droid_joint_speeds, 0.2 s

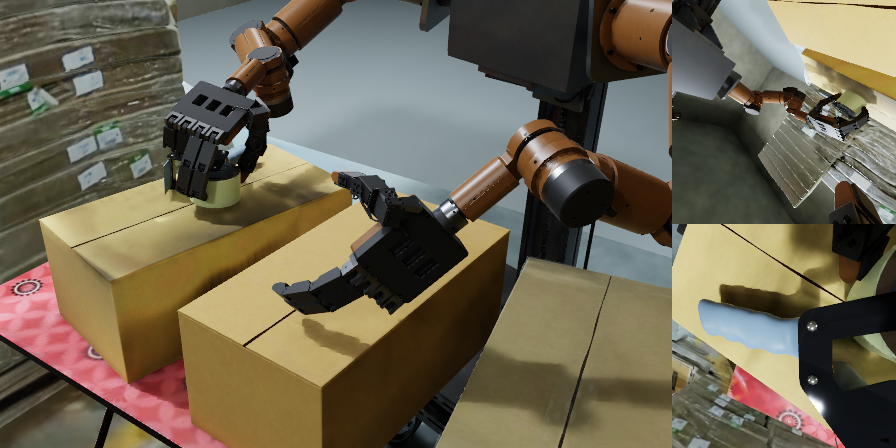R joints 147 -69 25 71 -19 -39 -108, 736 -179 269, -7 -3 -100, -99 14 7, 66, tips -85 -57 160, -128 -151 143, -100 -167 144, -37 -90 42, -19 -109 36. L joints -120 -51 -100 82 -53 -70 99, 785 250 389, -17 -97 18, 15 -21 -97, 151, tips -96 45 167, -185 208 112, -160 231 109, -37 91 42, -18 109 35. Torso joints 609. Base. Camera 1436 1048 946, -55 -68 -49, -78 63 0

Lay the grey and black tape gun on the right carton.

[0.00, 0.00, 0.00, 0.00, 0.00, 0.00, 0.00, 0.43, -0.037, -0.040, -0.021, -0.035, -0.056, 0.037, -0.034, -0.056, 0.030, 0.000, 0.000, 0.000, 0.000, 0.000, 0.000, 0.00, 0.00, 0.00, 0.00, 0.00, 0.00, 0.00, 0.00, 0.000, 0.000, 0.000, 0.000, 0.000, 0.000, 0.000, 0.000, 0.000, 0.000, 0.000, 0.000, 0.000, 0.000, 0.000, 0.000, 0.000, 0.000, 0.00]
